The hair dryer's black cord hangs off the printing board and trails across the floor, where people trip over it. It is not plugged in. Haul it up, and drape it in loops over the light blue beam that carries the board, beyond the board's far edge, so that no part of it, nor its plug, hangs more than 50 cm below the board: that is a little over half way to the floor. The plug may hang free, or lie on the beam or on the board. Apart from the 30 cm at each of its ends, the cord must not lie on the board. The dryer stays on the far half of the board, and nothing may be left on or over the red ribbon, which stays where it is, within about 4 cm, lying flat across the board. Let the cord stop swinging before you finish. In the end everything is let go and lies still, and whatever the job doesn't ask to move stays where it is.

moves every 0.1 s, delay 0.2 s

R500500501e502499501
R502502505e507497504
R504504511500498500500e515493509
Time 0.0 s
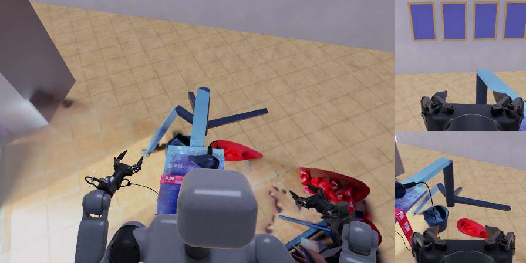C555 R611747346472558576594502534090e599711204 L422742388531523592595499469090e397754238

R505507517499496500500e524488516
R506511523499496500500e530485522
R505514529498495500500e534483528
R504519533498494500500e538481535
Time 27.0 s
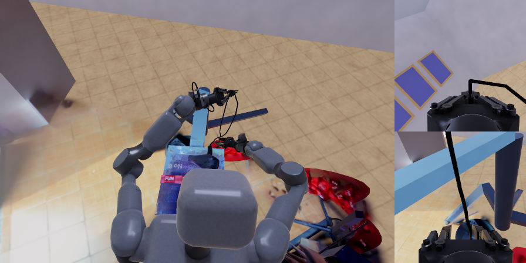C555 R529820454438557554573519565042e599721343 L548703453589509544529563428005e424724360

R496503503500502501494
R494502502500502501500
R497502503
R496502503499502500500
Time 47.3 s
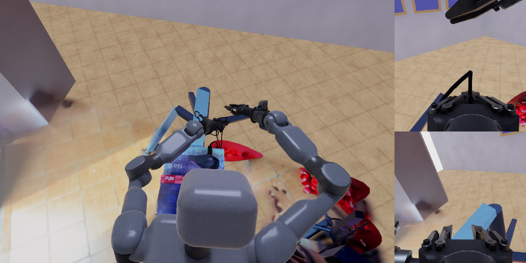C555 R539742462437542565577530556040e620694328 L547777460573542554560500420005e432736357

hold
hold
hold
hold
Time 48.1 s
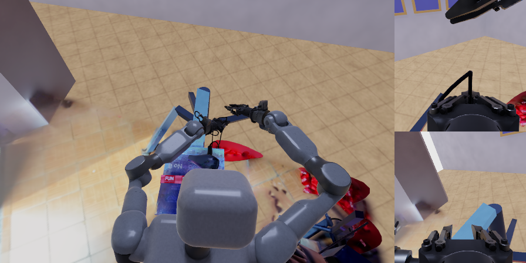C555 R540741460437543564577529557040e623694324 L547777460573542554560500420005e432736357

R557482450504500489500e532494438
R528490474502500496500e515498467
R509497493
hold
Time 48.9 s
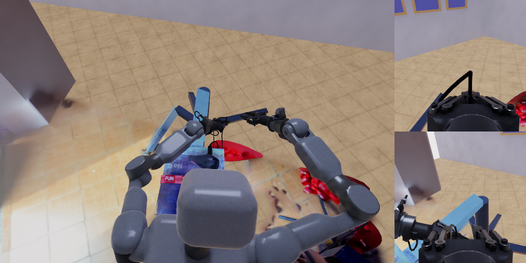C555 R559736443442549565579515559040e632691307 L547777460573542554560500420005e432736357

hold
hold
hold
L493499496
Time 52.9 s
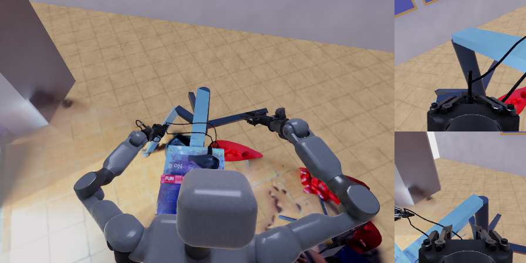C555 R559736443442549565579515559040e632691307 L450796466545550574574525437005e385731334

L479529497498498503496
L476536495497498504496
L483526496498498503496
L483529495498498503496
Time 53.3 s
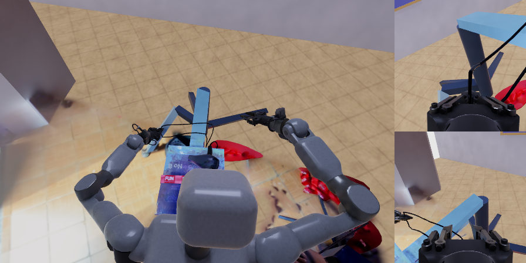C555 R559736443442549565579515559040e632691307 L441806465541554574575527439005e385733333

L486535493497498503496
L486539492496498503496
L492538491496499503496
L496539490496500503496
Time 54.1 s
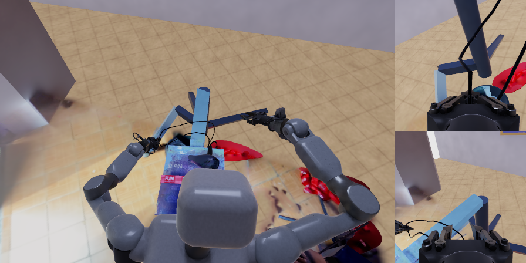C555 R559736443442549565579515559040e632691307 L436829461536560571575527439005e392740334

L499533489496500502496
L499534491496500502496
L510537486495501502496
L519532485495503501496
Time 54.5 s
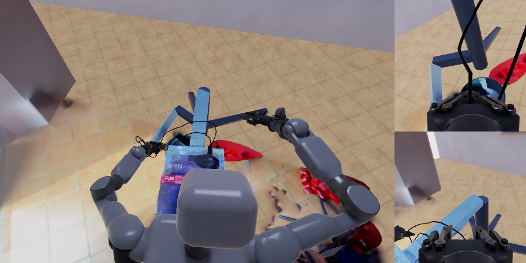C555 R559736443442549565579515559040e632691307 L437840458536564568574526437005e397744335

L515518490497502501496
L515514492497502500496
L519513491497502500496
L523514490498503499496
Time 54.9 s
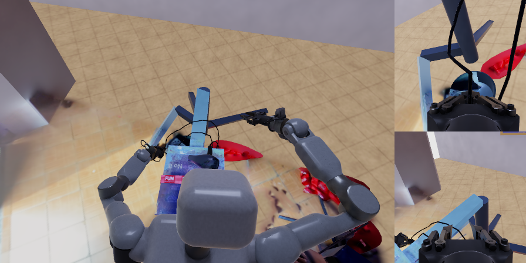C555 R559736443442549565579515559040e632691307 L443850454537568564572523434005e403747337

L518512491498503500496
L509509493
L508507495498501500496
L509506495
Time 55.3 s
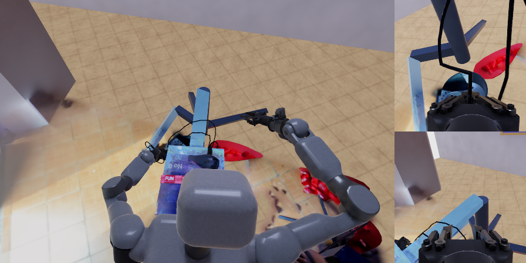C555 R559736443442549565579515559040e632691307 L450853452539569561570521432005e405749337

L510506495
L508507495499501500496
L509507494
L508506495498502500496
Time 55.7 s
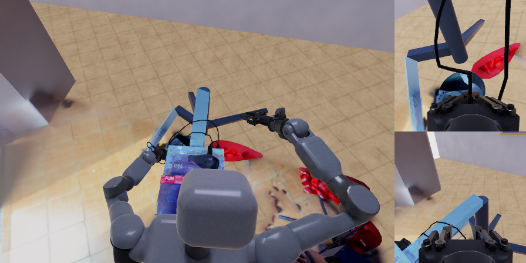C555 R559736443442549565579515559040e632691307 L452854451540569560570520431005e407749338

L508506495
L505504497
L502503497
L501503497
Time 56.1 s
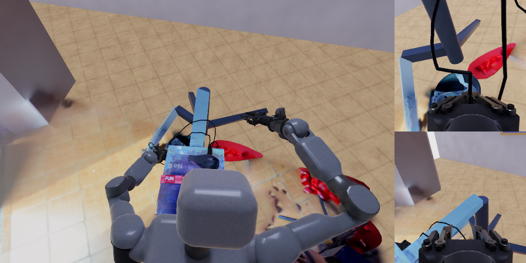C555 R559736443442549565579515559040e632691307 L455855450541570559569519430005e408750338

L501503497
L500504497
L500504497
L500503498
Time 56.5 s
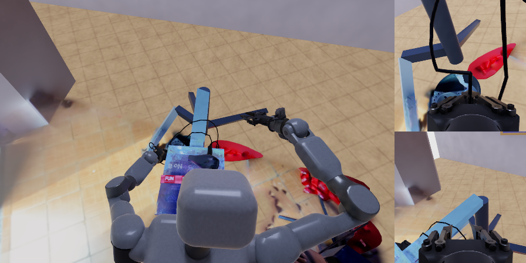C555 R559736443442549565579515559040e632691307 L456855450541570559569519430005e408750338

hold
hold
hold
hold
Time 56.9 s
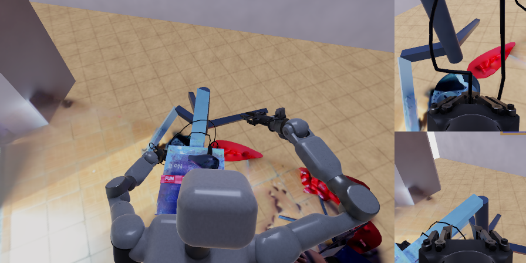C555 R559736443442549565579515559040e632691307 L456856449541570558568519429005e408750338

hold
hold
hold
hold
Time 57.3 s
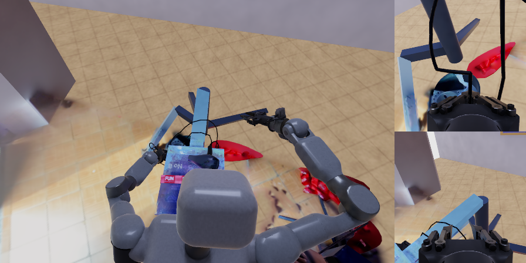C555 R559736443442549565579515559040e632691307 L456856449541570558568519429005e408750338

hold
hold
L500500500500500500514
L500500500500500500507
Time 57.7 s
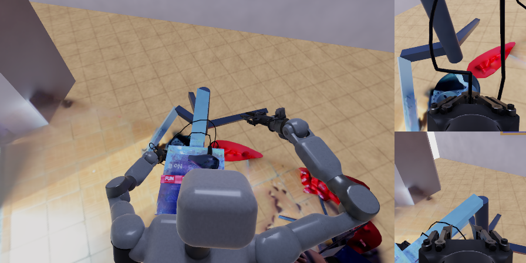C555 R559736443442549565579515559040e632691307 L456856449541570558568519429005e409750338

L500500500500500500505
hold
hold
hold
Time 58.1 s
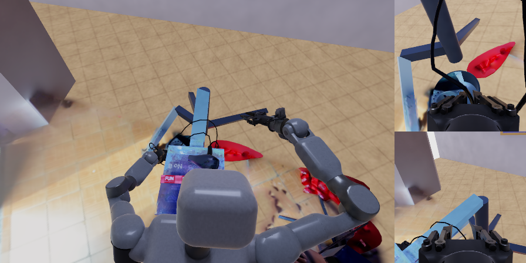C555 R559736443442549565579515559040e632691307 L456856449541570558568519429012e409750338

L500499500500500500512
L500499500500500500512
L500499500500500499508
hold
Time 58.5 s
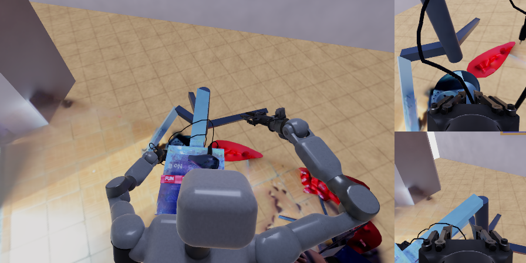C555 R559736443442549565579515559040e632691307 L456856449541570558568519429022e409750338

L498500501
hold
hold
L499497498500499500508
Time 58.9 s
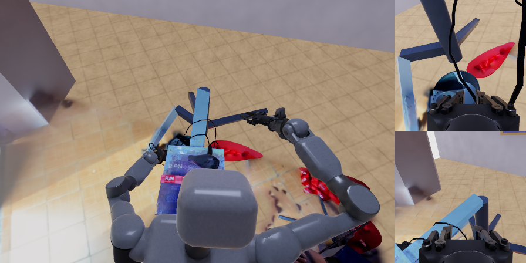C555 R559736443442549565579515559040e632691307 L456856449541570558568518429024e408750338

L496494496500499499508
L491488490500499498512
L486483486499498497508
L483477483499497497511
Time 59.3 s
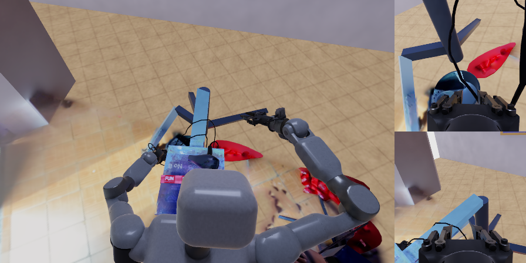C555 R559736443442549565579515559040e632691307 L454855448541570559569518430031e405749336

L483473482499497496507
L483469481499497496510
L481467482500497496507
L480460483501497495510
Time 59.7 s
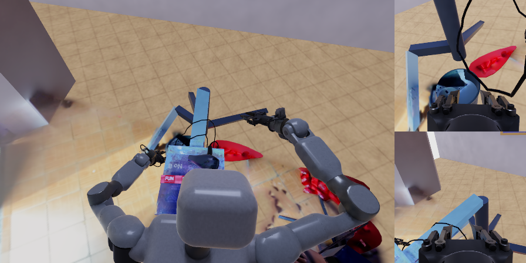C555 R559736443442549565579515559040e632691307 L444844440541570559574513434045e389744327

L476456482501496495507
L475452483501495495509
L477452484502495495506
L478452485502495495508
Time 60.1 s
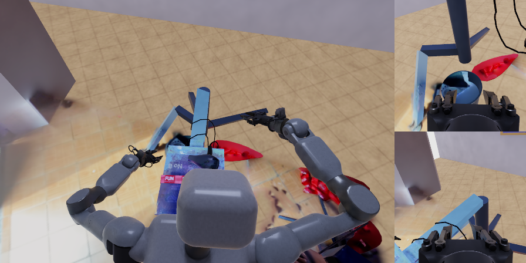C555 R559736443442549565579515559040e632691307 L432827433541566563579508440055e375735315

L477453484502495495505
L477452485502495495507
L477453485502495495505
L480458487502496496507
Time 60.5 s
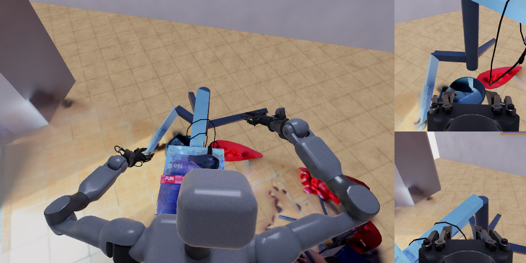C555 R559736443442549565579515559040e632691307 L421808427540562568585503447064e365723304

L482465489502497497500
L492481494
L499494497
L503501499
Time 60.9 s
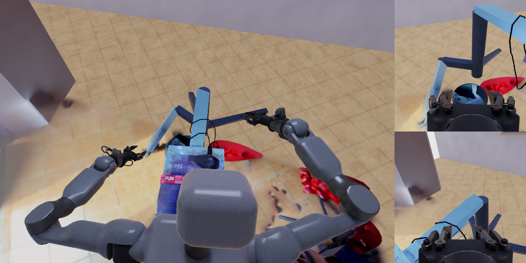C555 R559736443442549565579515559040e632691307 L414795424539558571587501451070e360713296

hold
hold
hold
hold
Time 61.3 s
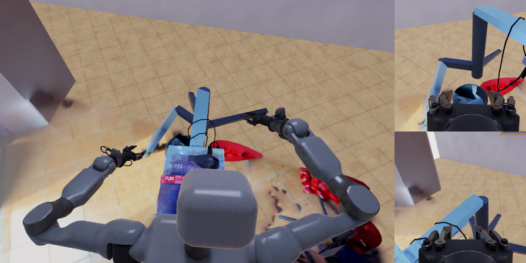C555 R559736443442549565579515559040e632691307 L414795423539558571587501451070e360712296

hold
hold
hold
hold
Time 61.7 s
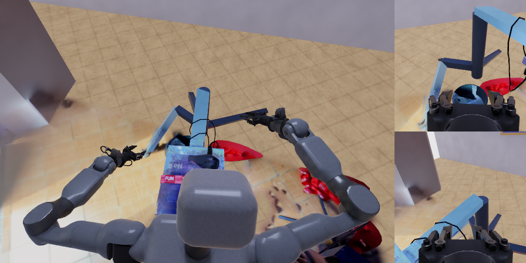C555 R559736443442549565579515559040e632691307 L414795423539558571587500451070e360712296

hold
hold
hold
hold
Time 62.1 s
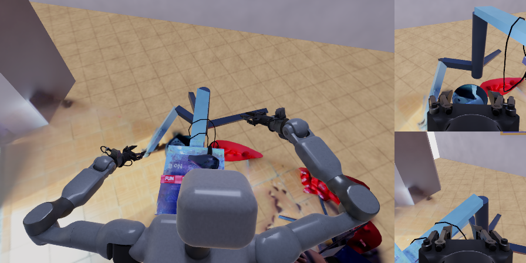C555 R559736443442549565579515559040e632691307 L414795423539558571587500451070e360712296

hold
hold
hold
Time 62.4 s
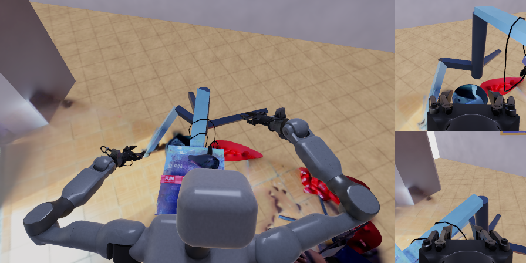C555 R559736443442549565579515559040e632691307 L414795423539558571587500451070e360712296

hold
hold
hold
hold
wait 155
done
